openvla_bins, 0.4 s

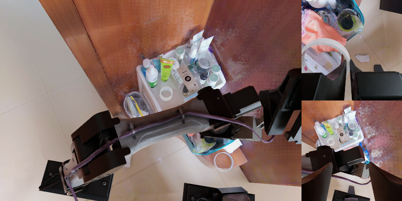R 204 -12 347, -7 -65 75, 100 -8 2, 59. L 178 93 699, 35 36 86, -18 93 -32, 6. Camera 1028, 0 -31 -95

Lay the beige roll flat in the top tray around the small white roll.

128 127 128 128 128 128 176 79 94 124 125 121 104 0
